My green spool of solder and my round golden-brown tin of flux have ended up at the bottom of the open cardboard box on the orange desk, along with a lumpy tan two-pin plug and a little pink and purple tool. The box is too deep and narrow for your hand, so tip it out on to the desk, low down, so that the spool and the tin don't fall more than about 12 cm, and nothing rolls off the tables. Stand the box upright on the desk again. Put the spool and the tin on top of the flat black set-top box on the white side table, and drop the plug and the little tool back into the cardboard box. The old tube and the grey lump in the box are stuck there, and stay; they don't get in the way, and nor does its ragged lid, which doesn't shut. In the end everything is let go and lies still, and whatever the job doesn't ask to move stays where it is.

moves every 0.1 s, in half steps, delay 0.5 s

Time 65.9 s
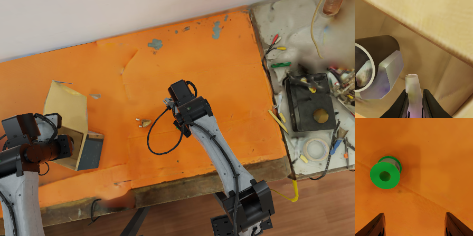C582 R507703277501600503572497569055 L407685257493598517598504520015

R473510494
R473510494
R479512493
R487512495
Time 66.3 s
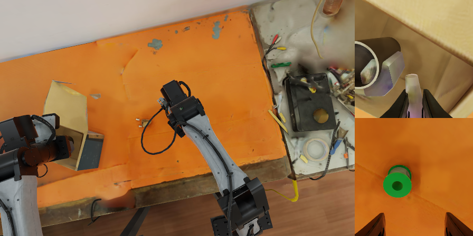C582 R503703277501600503573498568055 L407684257493598519598504519015

R491510496
R492510498
R492510498
R492510498
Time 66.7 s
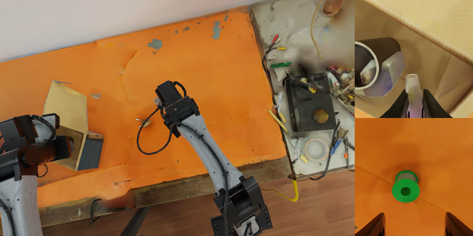C582 R501703277501600503573498568055 L407684257493598519598504519015

R492510498
R492506498
R494502499
R496500501
